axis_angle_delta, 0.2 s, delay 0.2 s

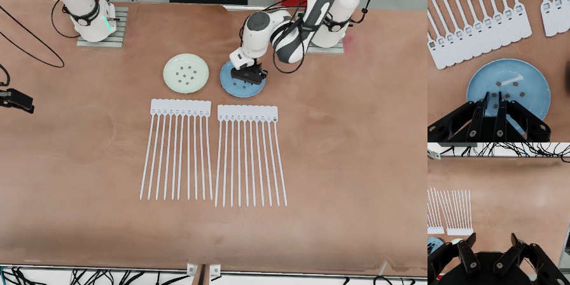R 579 -482 409, -9 0 -100, -3 -100 1, 89. L 242 178 22, 0 5 -100, -34 -94 -5, 28. Camera 860 20 1022, -31 1 -95, -2 100 1

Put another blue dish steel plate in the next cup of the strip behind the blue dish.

right position: 0.0 0.0 0.0
left position: -0.2 -0.1 -0.3; rotation: -0.43 -0.31 0.85 1.7; gripper: 2.7
